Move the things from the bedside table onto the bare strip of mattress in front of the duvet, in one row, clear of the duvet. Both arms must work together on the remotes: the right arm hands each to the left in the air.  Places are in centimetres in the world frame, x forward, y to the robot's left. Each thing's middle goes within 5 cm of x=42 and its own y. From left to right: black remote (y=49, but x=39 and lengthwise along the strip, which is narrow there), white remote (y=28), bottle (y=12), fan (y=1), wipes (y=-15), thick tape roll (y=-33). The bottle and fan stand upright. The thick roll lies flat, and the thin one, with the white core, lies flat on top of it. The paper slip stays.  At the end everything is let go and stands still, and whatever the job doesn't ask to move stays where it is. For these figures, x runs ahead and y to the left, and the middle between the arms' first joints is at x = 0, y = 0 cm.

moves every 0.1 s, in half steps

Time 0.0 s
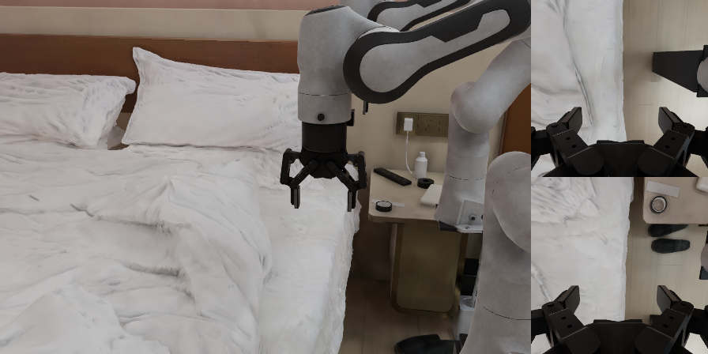C520 R555596640498600500599502483085e672512617 L523598477502600498598498479085e638512455

R504502520502500500500e501500496
R520508571508502500500e502502481
R549514637514502499500e502506461
R583520680520502496500e500508445
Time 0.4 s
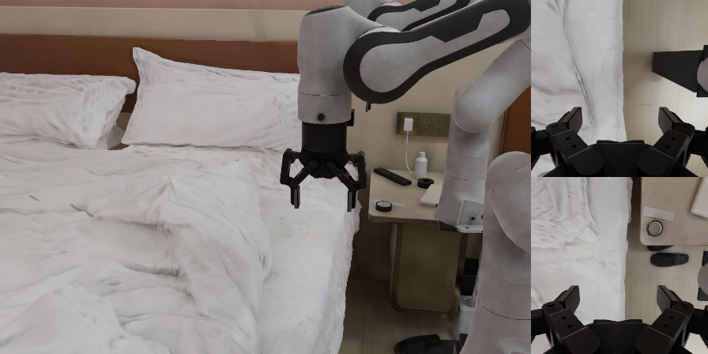C520 R562598660500600508598502482085e672513612 L523598477502600498598498479085e638512455

R612520684521502491500e494510436
R629520666520502487500e488510437
R634516636516502488500e483510440
R616512597512500489500e485508452
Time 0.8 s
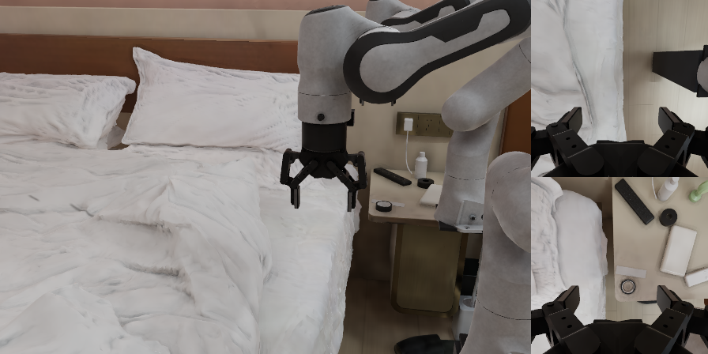C520 R589601692508598520598496479085e670514601 L523598477502600498598498479085e638512455

R573508552507498492500e489506470
R524504515e496500493
hold
hold
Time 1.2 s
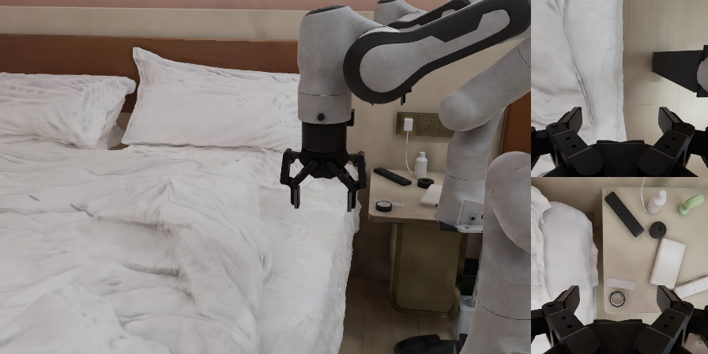C520 R594602696510597522598494480085e669515597 L523598477502600498598498479085e638512455

hold
hold
R501502504500504500500e497498503
R497506507498510502500e489492506
R495514513497518505500e479486515
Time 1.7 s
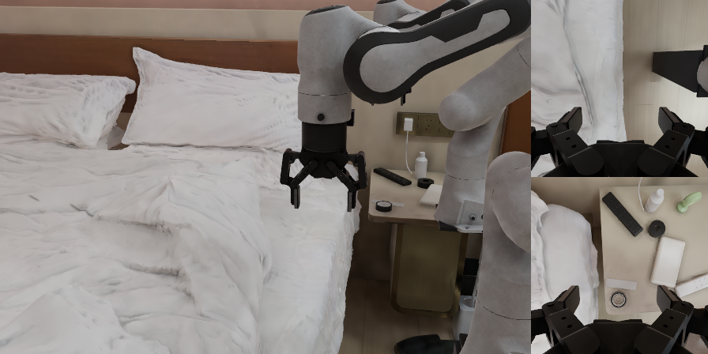C520 R595603697510597521597495475085e667514599 L523598477502600498598498479085e638512455

R490520521498526509500e466480522
R487528525496534509500e457476528
R486534530494544511500e449472536
R486540538494550511500e442470545
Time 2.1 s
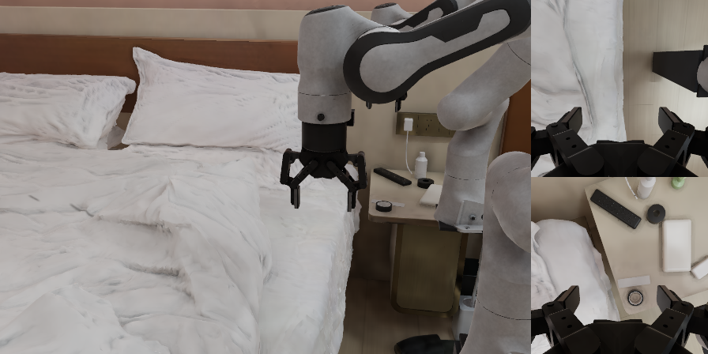C520 R593609702508599515585501448085e659509605 L523598477502600498598498479085e638512455

R489546543495556513500e440474552
R494552546495562513500e439476558
R499558551495566513500e437480567
R504564554494570511500e437486575
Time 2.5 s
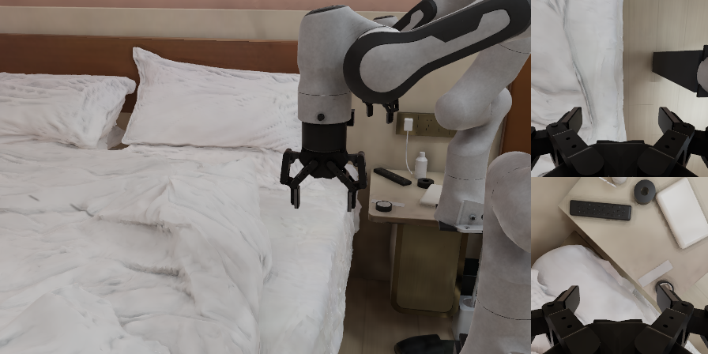C520 R592620712504600508550505414085e647505617 L523598477502600498598498479085e638512455

R509570558494572511500e438492581
R515574558494574510500e441498587
R523578556495576507500e448504587
R530580555495576507500e452512588
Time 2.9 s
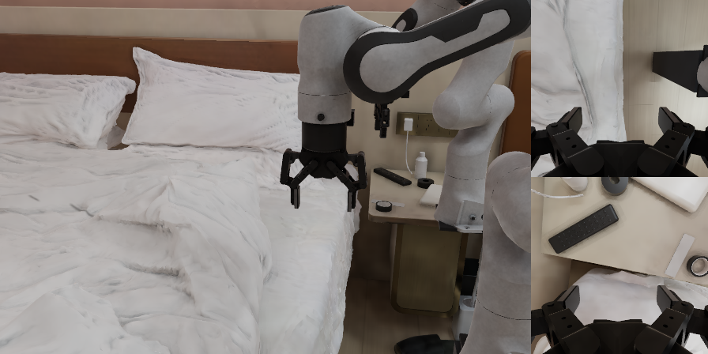C520 R597636724501600502494502400085e635505635 L523598477502600498598498479085e638512455

R536580551497576505500e460518587
R543580546497574505500e466522585
R542580540498568502500e471526582
R544576533498564500500e478530577
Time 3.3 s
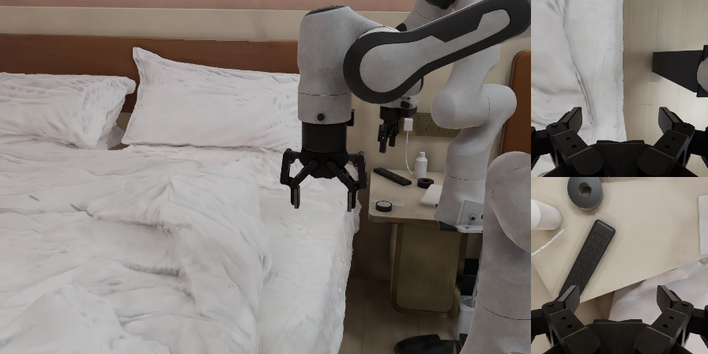C520 R607653733499600500442500418085e628510652 L523598477502600498598498479085e638512455

R547570529498558500500e484530569
R542562524500552500500e489530560
R536554517500544500500e490526549
R531544512500534498500e494524540
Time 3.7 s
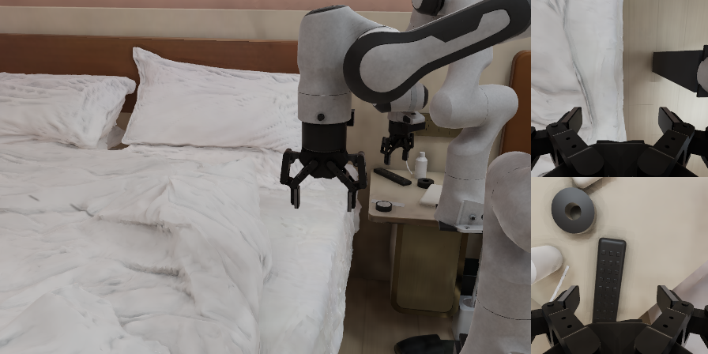C520 R616666736500600499417500445085e626515664 L523598477502600498598498479085e638512455

R523530509500526500500e496518528
R513516505500514500500e499510515
R502506502e499504506
hold
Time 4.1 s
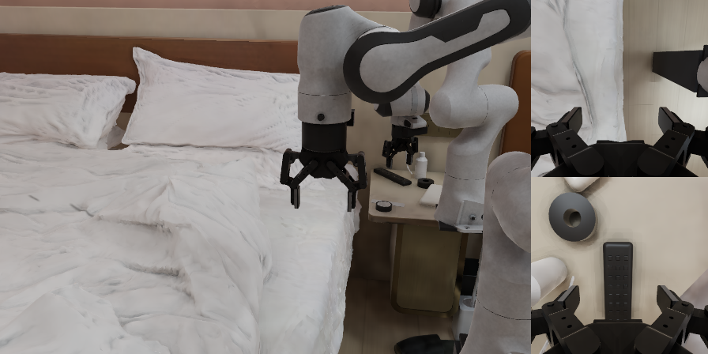C520 R619669737500600499412500452085e626517667 L523598477502600498598498479085e638512455

hold
hold
hold
R500520500500500500479
R502534500500500500479
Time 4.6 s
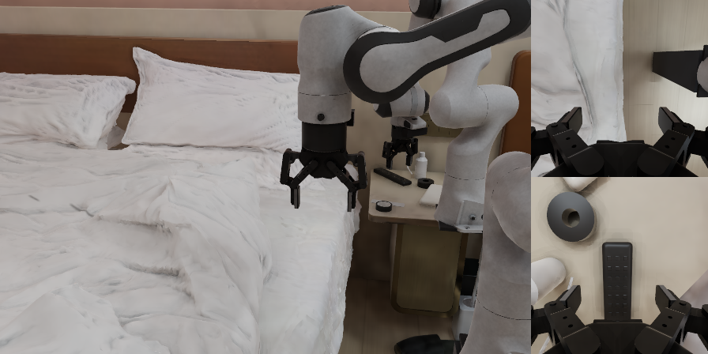C520 R619671737500600499412500453078e625518669 L523598477502600498598498479085e638512455

R500540502502500500482
R498528502502500500491
R498512502
R500512502
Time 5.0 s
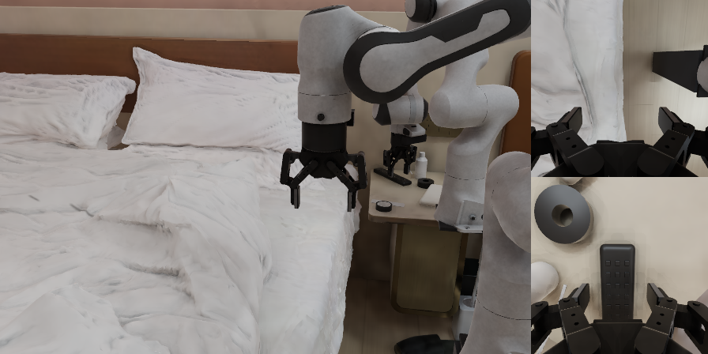C520 R619676737501600500412501453064e624522673 L523598477502600498598498479085e638512455

R501514504
R500518502
R498514502
R498514502
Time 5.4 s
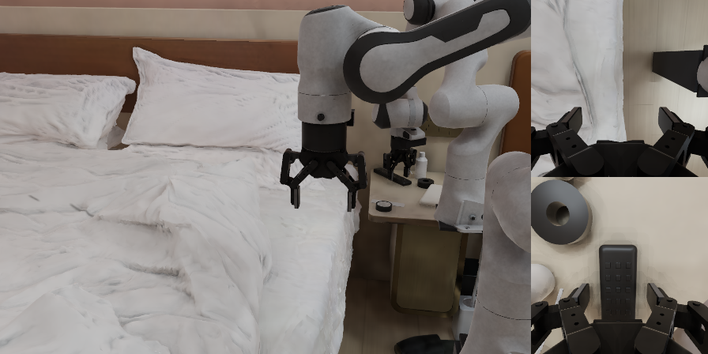C520 R619679737501600500412501453064e624523675 L523598477502600498598498479085e638512455

R498512502
R500506502500500502460
R500500502500500502460
R500496502500500500460
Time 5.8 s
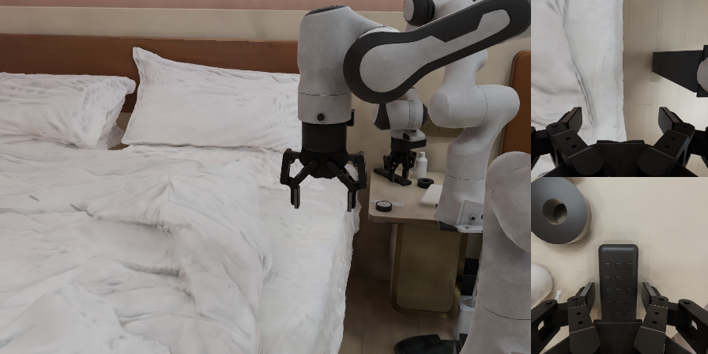C520 R619681737500600500412500453047e624524676 L523598477502600498598498479085e638512455

R500498500500500500460
R500498500500500500460
R500500500500500500461
R500500500500500500461
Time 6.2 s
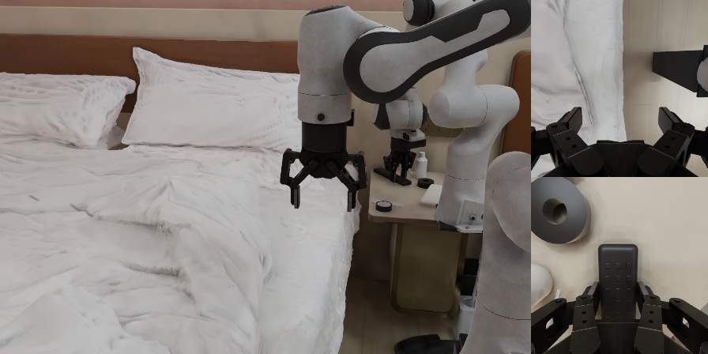C520 R619680737500600500412500453039e624523675 L523598477502600498598498479085e638512455

R497474497500498500461
R496446493
R477424462500484502490
R463424434498474502490
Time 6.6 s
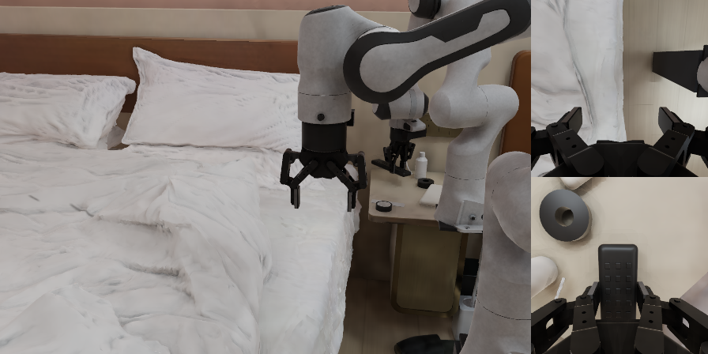C520 R615669733499600500416499446039e626517666 L523598477502600498598498479085e638512455

R455432418498470502490
R457432426501470504490
R458430429501470504490
R459432425499470504490
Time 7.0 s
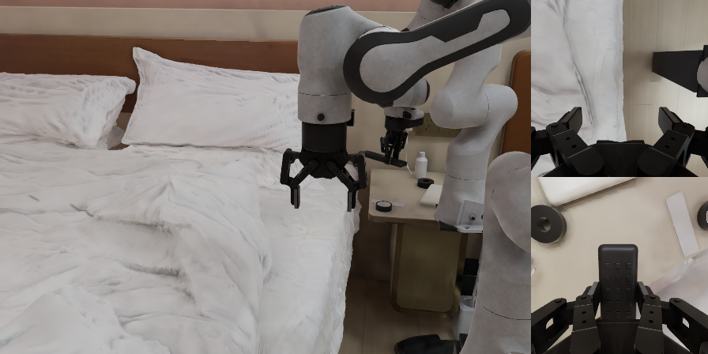C520 R606655717497600499431497428039e631507645 L523598477502600498598498479085e638512455

R455430426499470504490
R455430428499470504490
R457432426499472504490
R457432426501472504490
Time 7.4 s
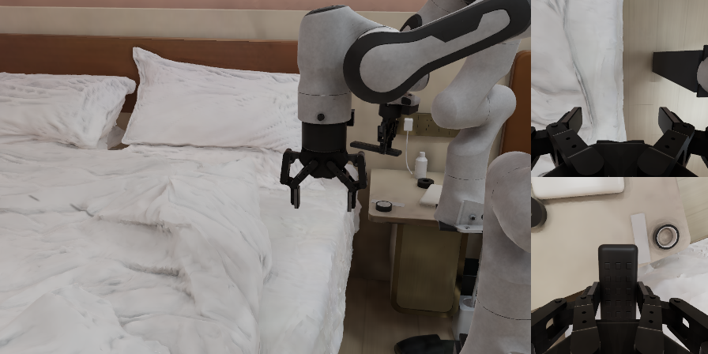C520 R596641702494600497449495414039e640504623 L523598477502600498598498479085e638512455

R455430426501470504490
R455430426498470502490
R474460457498484502490
R494490489
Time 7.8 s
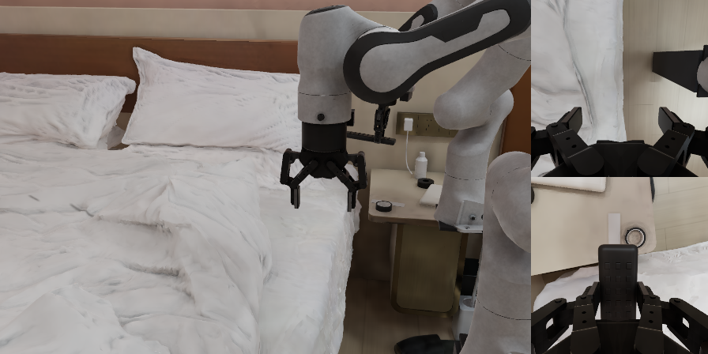C520 R589629690493600496464494407039e649507606 L523598477502600498598498479085e638512455

R508510507
R501504504
R498498502
hold
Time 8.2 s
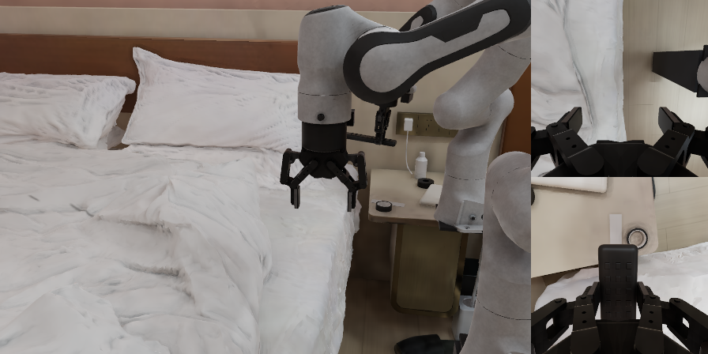C520 R590630691493600496463494407039e649506607 L523598477502600498598498479085e638512455

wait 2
R491500496500496500490e499500504
R468496485500480500490e502498508
R433490466500462502490e503498516
R404486445499446504490e505496523
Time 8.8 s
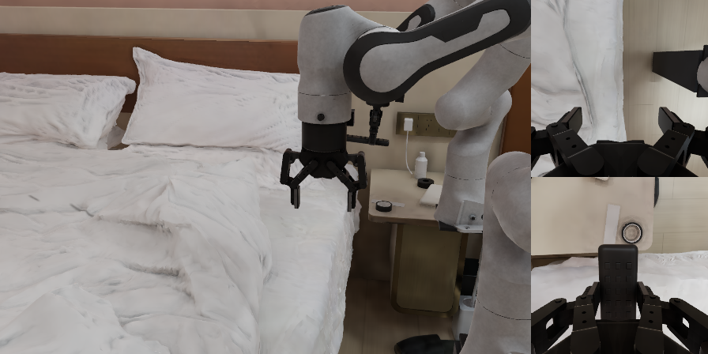C520 R580629685493600495484494401039e649506609 L523598477502600498598498479085e638512455

R387484423499434506490e504496528
R377482398499424506490e503496530
R376480372500416508490e501496531
R383478350498412509490e497496531
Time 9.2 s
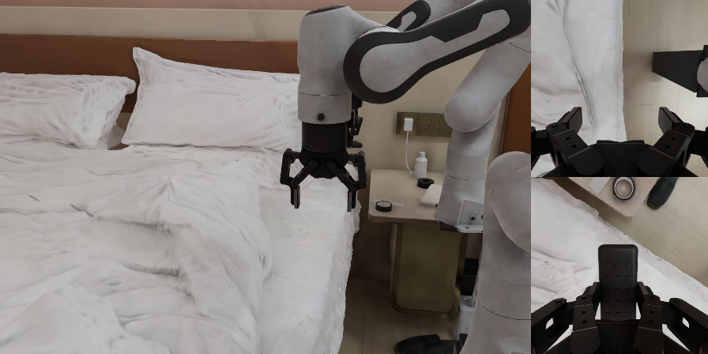C520 R555625661492599491545496411039e650505615 L523598477502600498598498479085e638512455

R402480335496412509490e492496528
R421480327495416507490e487496525
R442482329495422507490e486496521
R461484343495430507490e487498517
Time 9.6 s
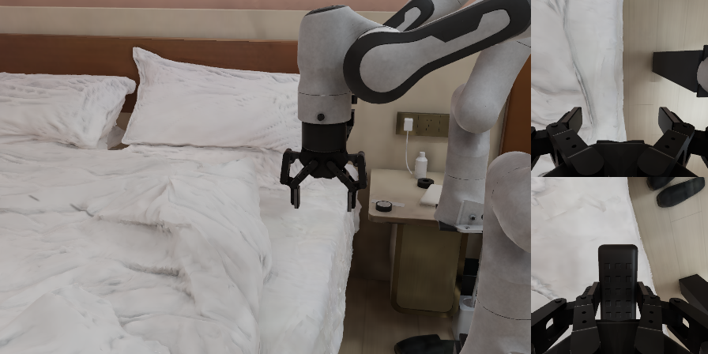C520 R540621624494599484589498455039e648505620 L523598477502600498598498479085e638512455

R479488367495442507490e488498511
R491490402497458505490e491498506
R496494444498476502490e493500504
R498498482498492500490e494500501
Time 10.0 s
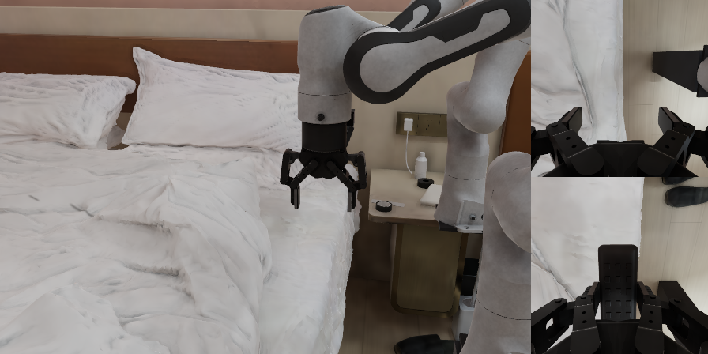C520 R538619606496598481598500480039e647504621 L523598477502600498598498479085e638512455

hold
hold
hold
hold
L492498518e489496498
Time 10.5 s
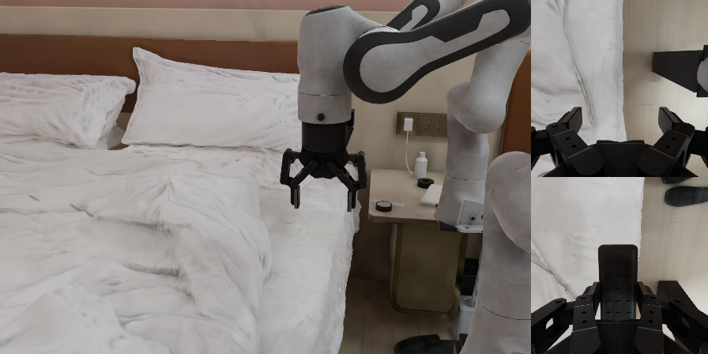C520 R538619606496598481598500480039e647504621 L523598477502600498598498478085e636511455

L469492574505500503500e460484496
L446490655510500506500e418470498
L444492729515500505500e382462512
L469500779519500502500e366468534
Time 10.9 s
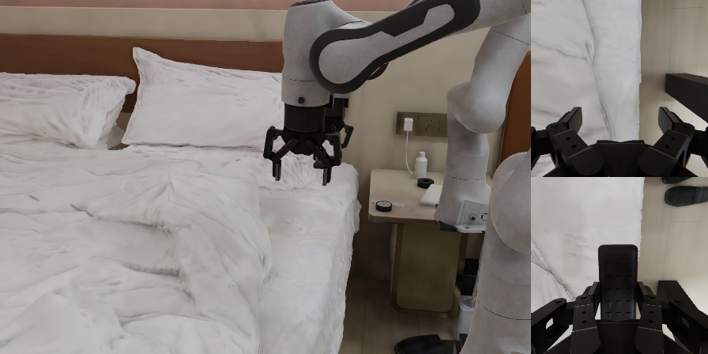C520 R538619606496598481598500480039e647504621 L515597514498600507597504478085e621506457

L509506803524498499500e373480555
L554516803525498492500e387492572
L583524766522498487500e409504579
L583522701515496486500e436510571
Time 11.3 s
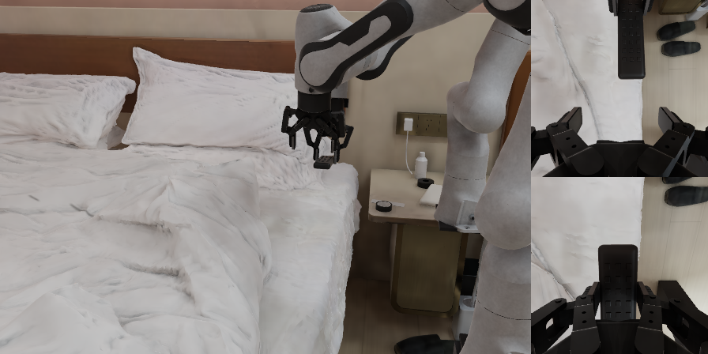C520 R538619606496598481598500480039e647504621 L528601573503597523598502479085e600505470

L554512617510496492500e465508545
L519502539e491504514
L495496497
L494498493
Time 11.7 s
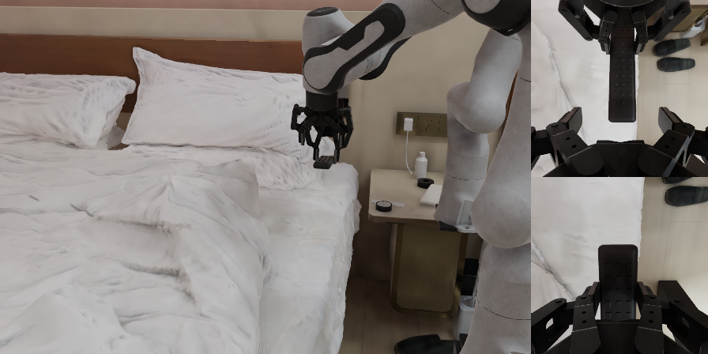C520 R538619606496598481598500480039e647504621 L533601583505596526598500481085e597506474

hold
L504502501
hold
hold
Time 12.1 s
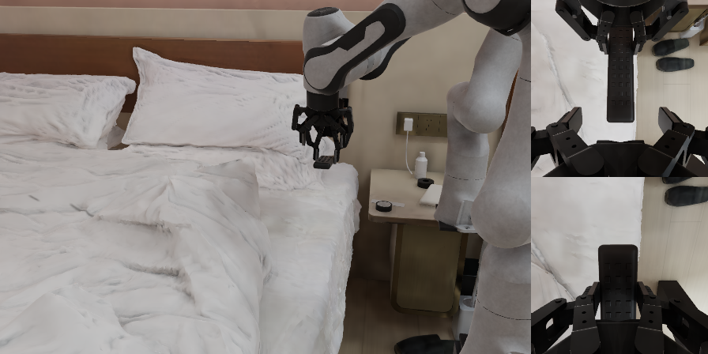C520 R538619606496598481598500480039e647504621 L533601583505596526598500480085e596506475

hold
hold
L502520510500500500481
L503538516500500500481
L504546520500500500484
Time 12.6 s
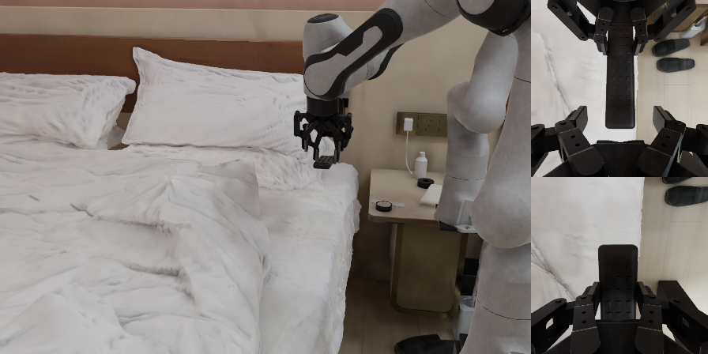C520 R538619606496598481598500480039e647504621 L534606585505596526598500480070e595506476

L503534516500500500493
L502514510
L502512508
L502516508
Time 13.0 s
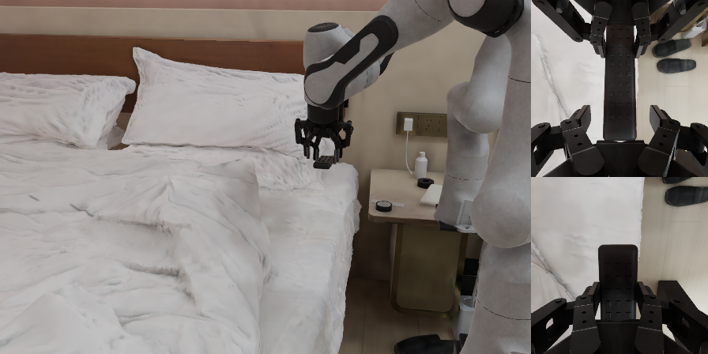C520 R538619606496598481598500480039e647504621 L534610587506596527598500480067e593507479

L500518508
L500516508
L502514508
L502514508
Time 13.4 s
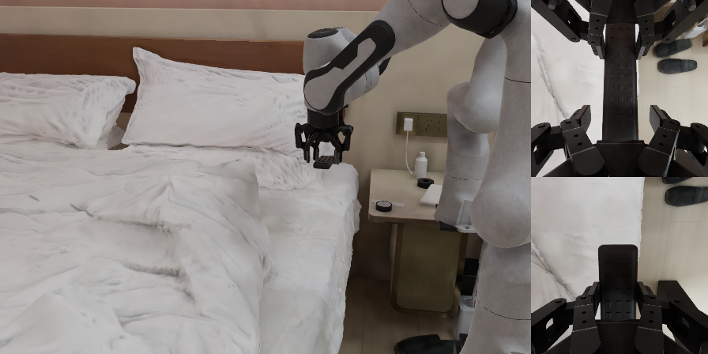C520 R538619606496598481598500480039e647504621 L534613588506596527598500480067e591507480

L502512508
L499506504498500500460
L500502502498500500460
L500500502500500500460
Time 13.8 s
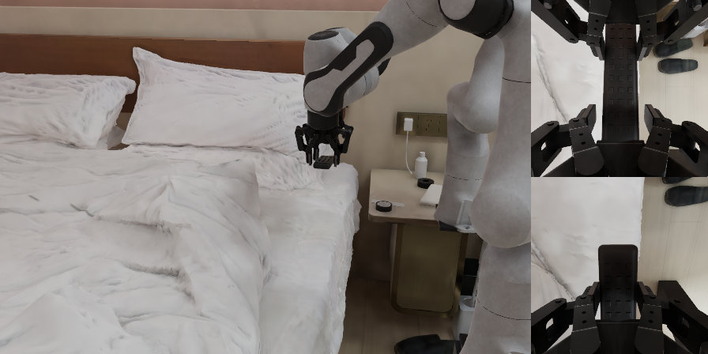C520 R538619606496598481598500480039e647504621 L534614589505596526598500480051e591508481

L500500502500500500460
L500500500500500500460
L500502500500500500461
L500502500500500500461
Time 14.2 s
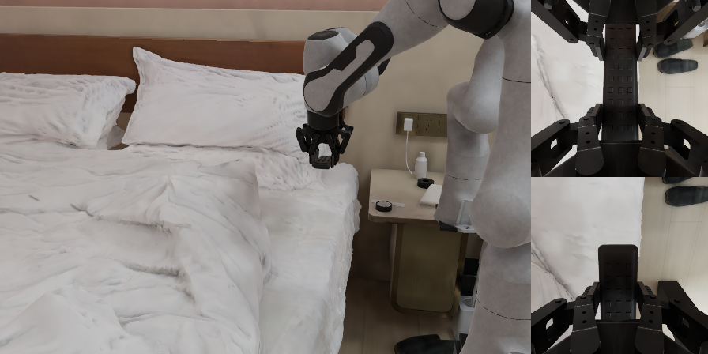C520 R538619606496598481598500480039e647504621 L534614589506596526598500481040e591508481

R500500500500500500522 L500502500500500500461
R500498500500500500522
R501472504500500500522
R502444508500500500516
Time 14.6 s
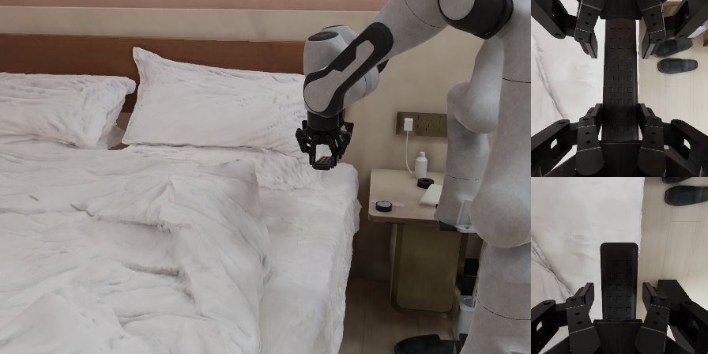C520 R537616607496598480598500480058e649505621 L534615588506596526598500481040e591508481

R514420536504494501512
R524418562507488503505
R519454547504492501500
R505490515
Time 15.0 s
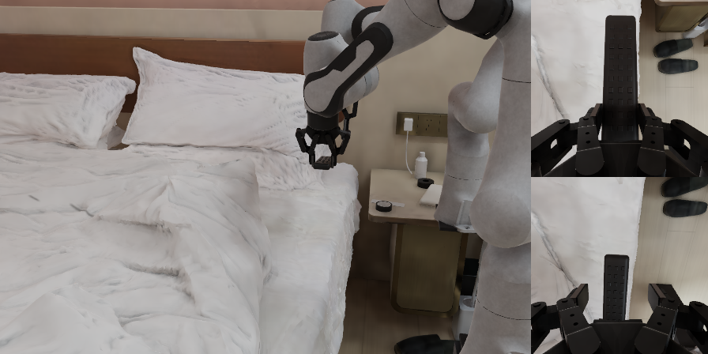C520 R541602615495598482599502486066e659507621 L534614589505596526598500481040e591508481

R498512492
R498506498
hold
hold
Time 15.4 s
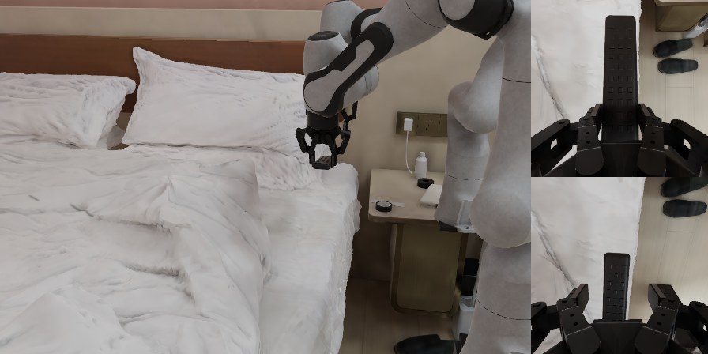C520 R540603614496598483599502486066e658506621 L534614589505596526598500481040e591508481

R500504502
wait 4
L493500495e500500498
L475504479498500500490e497500497
L447508452e492500492
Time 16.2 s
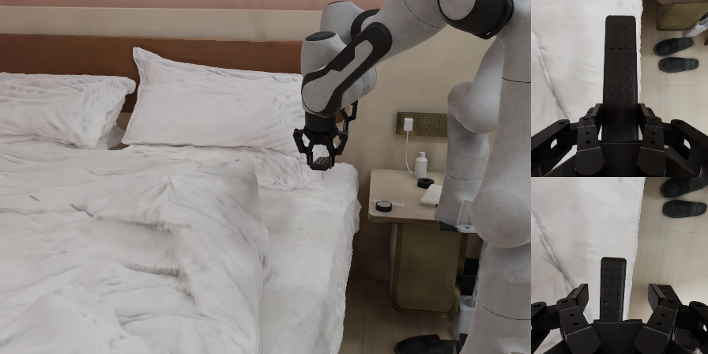C520 R540603614496598483599502486066e658506621 L531615586505597526598500481040e590508481

L422514425496500501490e489498486
L409516401496500499490e486498483
L402518382495502497490e486498481
L398518361495502497490e485498477
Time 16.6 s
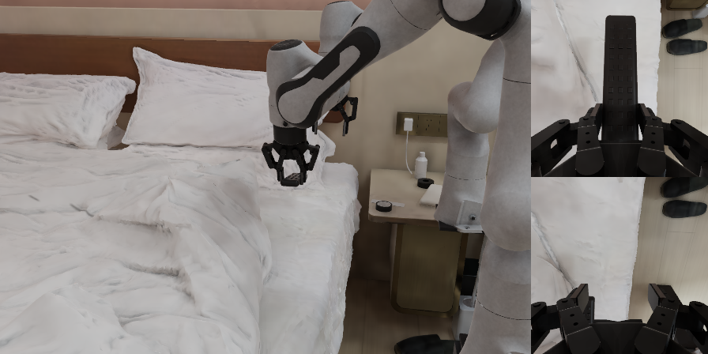C520 R540603614496598483599502486066e658506621 L511618563506597522598498480040e587508477

L399522340497500497490e486498472
L410522323499500494490e487498468
L423522310501502494490e488498466
L438520303503502493490e490498465
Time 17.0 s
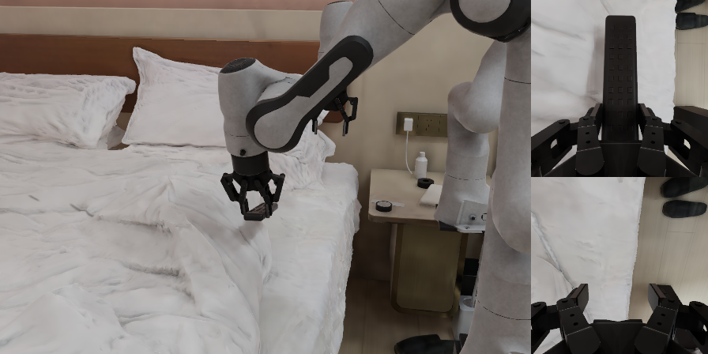C520 R540603614496598483599502486066e658506621 L492623524510597521598494480040e584507470

L458518300507500494490e496498464
L478518298509500494490e498498464
L497516302511502495490e502498463
L514514315511502495490e502498465
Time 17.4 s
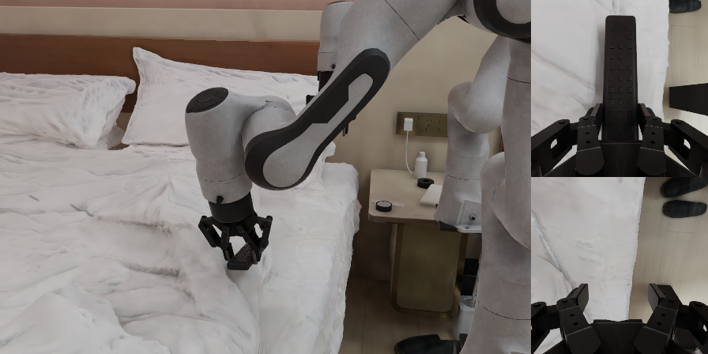C520 R540603614496598483599502486066e658506621 L488627481514595527598491480040e583507462

L528512328514500499490e507498466
L539510344515500501490e510498469
L547510361515498503490e512498471
L551508380515498503490e511498475
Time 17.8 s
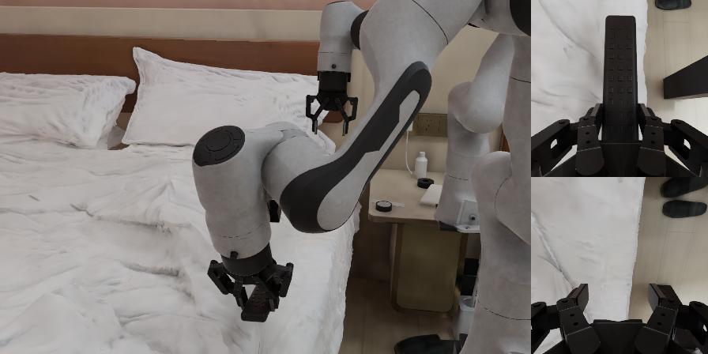C520 R540603614496598483599502486066e658506621 L497629448513592537598494480040e585507455

L550506401513500503490e511500477
L547504418511500504490e510500481
L540502438509498504490e512498487
L530502459507498505490e510498492
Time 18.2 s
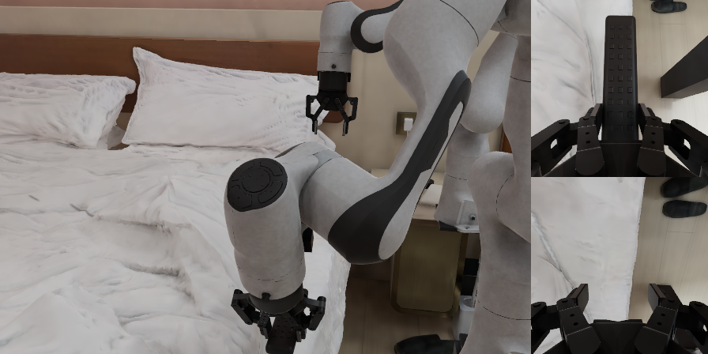C520 R540603614496598483599502486066e658506621 L506630431510589544598498481040e587506452

L518502478e505500495
L505502495e502500500
hold
hold
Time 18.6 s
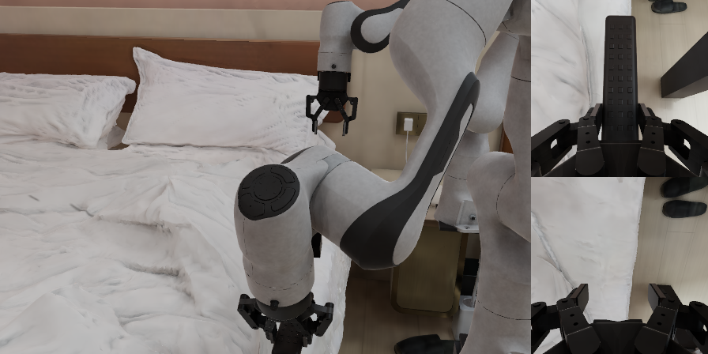C520 R540603614496598483599502486066e658506621 L507630430510589545598499481040e587507451

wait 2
L492530502
L486558503
L480580504
L480576504
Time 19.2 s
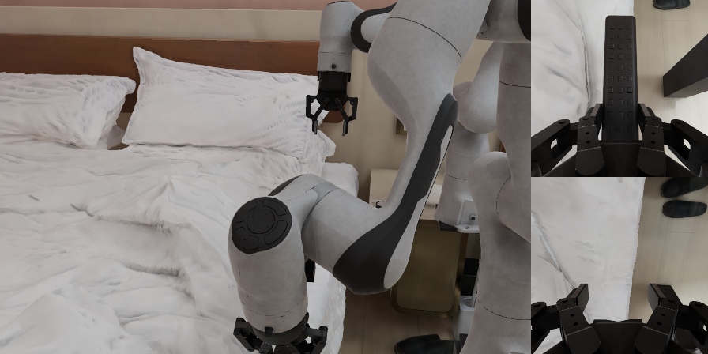C520 R540603614496598483599502486066e658506621 L505642430510589545598499481040e579509450

L482552502
L486548501
L486548501
L486548501
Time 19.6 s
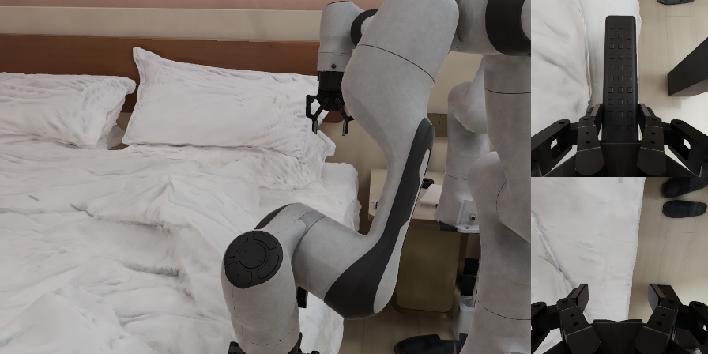C520 R540603614496598483599502486066e658506621 L503652431510589545598499481040e570513449

L488538501
L492526502
L496522501
L496522499
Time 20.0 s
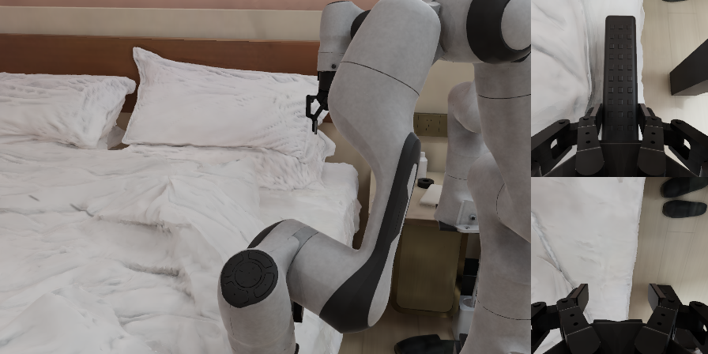C520 R540603614496598483599502486066e658506621 L502658431510589545598499481040e565515448

L496516499
L496514499
L498514500
L498516500
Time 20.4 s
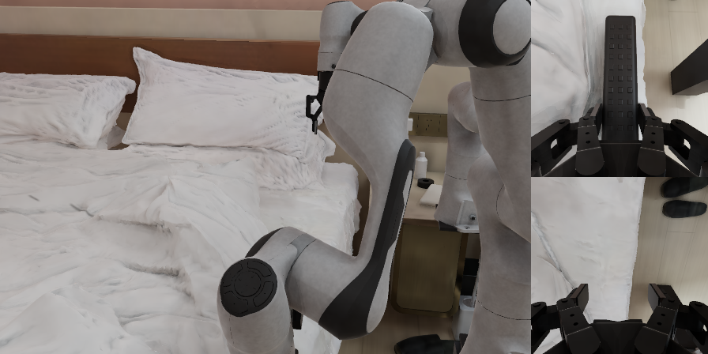C520 R540603614496598483599502486066e658506621 L502661431510589545598499481040e563517447

L498516498
L496510499
L498504498
hold
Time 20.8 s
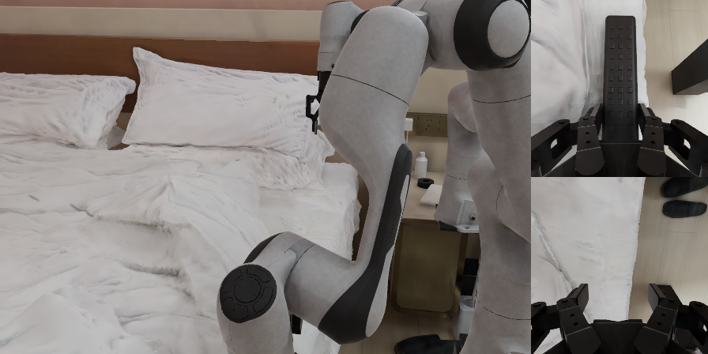C520 R540603614496598483599502486066e658506621 L502662431510589545598499481040e561518447

hold
hold
L498500500500500500518
L500500500500500500518
L500476500500500500518
